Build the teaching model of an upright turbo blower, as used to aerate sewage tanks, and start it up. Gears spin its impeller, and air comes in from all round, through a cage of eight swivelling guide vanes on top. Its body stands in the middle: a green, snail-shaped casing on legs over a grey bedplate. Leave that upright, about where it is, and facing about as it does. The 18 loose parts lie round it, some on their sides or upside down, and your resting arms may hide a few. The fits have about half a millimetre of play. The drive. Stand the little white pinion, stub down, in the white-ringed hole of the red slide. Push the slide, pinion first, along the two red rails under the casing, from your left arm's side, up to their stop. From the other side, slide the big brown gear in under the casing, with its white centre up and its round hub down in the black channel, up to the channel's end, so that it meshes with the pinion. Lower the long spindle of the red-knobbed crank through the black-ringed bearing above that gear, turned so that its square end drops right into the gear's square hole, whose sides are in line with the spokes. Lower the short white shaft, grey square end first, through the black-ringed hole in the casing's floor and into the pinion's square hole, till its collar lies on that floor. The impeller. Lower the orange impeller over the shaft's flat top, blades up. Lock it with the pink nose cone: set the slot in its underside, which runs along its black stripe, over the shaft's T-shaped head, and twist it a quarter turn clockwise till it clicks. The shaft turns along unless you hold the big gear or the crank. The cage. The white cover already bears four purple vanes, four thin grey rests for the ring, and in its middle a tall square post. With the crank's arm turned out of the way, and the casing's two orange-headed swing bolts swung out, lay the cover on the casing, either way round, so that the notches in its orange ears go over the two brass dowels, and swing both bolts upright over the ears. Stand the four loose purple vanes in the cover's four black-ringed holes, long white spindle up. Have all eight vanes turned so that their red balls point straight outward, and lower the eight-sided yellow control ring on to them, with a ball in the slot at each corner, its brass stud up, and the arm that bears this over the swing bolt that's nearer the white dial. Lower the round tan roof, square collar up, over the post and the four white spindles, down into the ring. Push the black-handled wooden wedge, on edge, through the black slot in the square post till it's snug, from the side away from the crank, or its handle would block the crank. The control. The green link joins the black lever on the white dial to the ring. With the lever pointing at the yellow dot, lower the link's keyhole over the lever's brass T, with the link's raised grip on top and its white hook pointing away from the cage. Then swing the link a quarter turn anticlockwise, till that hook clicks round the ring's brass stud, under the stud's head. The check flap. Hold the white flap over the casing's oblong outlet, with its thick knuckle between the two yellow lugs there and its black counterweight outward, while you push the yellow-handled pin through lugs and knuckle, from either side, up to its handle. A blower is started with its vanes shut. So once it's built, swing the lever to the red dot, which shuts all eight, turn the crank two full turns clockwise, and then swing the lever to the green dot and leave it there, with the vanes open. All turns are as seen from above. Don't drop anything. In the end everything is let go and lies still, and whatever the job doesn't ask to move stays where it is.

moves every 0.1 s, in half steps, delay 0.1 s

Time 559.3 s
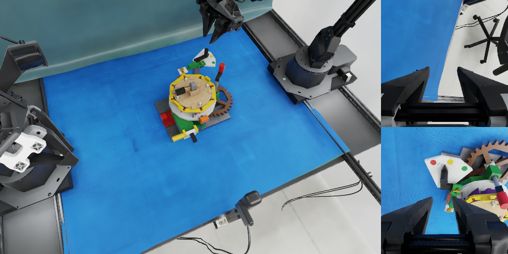C563 R522618386475596488558505419027 L454589278557581486557449436037

R507532502496506493500
R504528501496504493500
R504526501496504493500
R504526501496504493500
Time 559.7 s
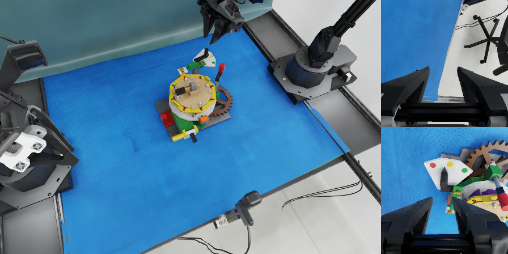C563 R522618386474596487557504418027 L454589278557581486557449436037

R504526501498504492500
R502524501498502494500
R502518501
R501510502
